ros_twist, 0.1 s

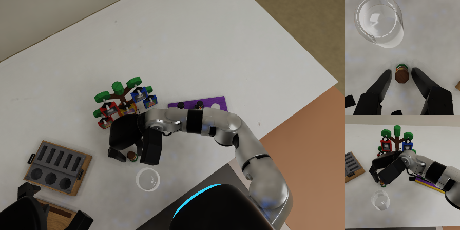R 284 72 39, -26 7 -96, 27 96 0, 37, tips -4 75 146, 1 128 143, -47 55 75. L 299 323 116, 37 7 -93, 92 -16 36, 40, tips 12 77 135, 14 134 133, 55 59 66. Camera 116 21 765, 28 -17 -95, -54 -84 -1

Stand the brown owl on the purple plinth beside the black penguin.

right_twist: {linear: {x: 0.005, y: -0.003, z: 0.002}, angular: {x: 0.00, y: 0.00, z: 0.00}}
right_gripper: {position: 0.045}
right_thumb: {thumb_x: 0.000, thumb_y: 0.000, thumb_z: 0.000}
right_index: {index_x: 0.000, index_y: 0.000, index_z: 0.000}
right_middle: {middle_x: 0.000, middle_y: 0.000, middle_z: 0.000}
left_twist: {linear: {x: 0.000, y: 0.000, z: 0.000}, angular: {x: 0.00, y: 0.00, z: 0.00}}
left_gripper: {position: 0.047}
left_thumb: {thumb_x: 0.000, thumb_y: 0.000, thumb_z: 0.000}
left_index: {index_x: 0.000, index_y: 0.000, index_z: 0.000}
left_middle: {middle_x: 0.000, middle_y: 0.000, middle_z: 0.000}
